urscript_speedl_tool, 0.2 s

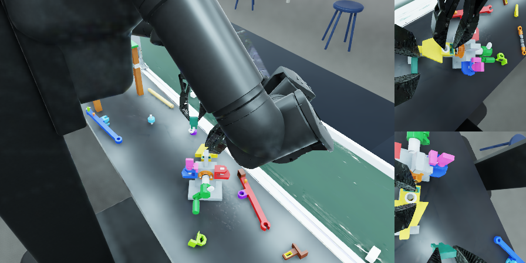R 34 609 618, -59 81 -3, -5 0 100, 21. L -11 559 698, -2 87 -49, -100 1 6, 26. Camera 717, 0 66 75, 100 0 0

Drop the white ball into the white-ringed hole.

speedl(in_tool([-0.003, 0.002, -0.146, -0.01, -0.01, 0.00]), a=5) # right
rq_move(196) # right
speedl(in_tool([0.000, 0.000, 0.000, 0.00, 0.00, 0.00]), a=5) # left
rq_move(255) # left
